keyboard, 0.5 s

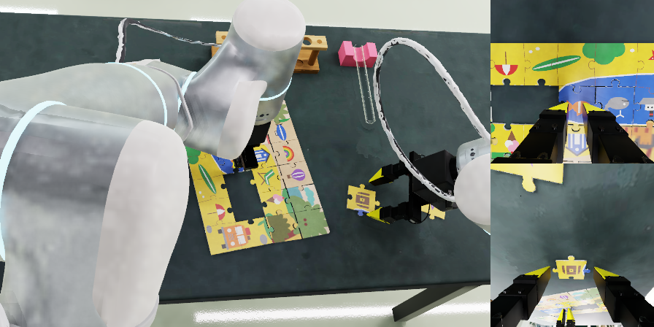R 378 823 412, -49 87 9, -18 0 -98, 66. L 108 836 485, 1 100 0, -25 0 97, 17. Camera 850, 13 86 49, 99 -15 0

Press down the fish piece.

L> a1 r9 w4 z39
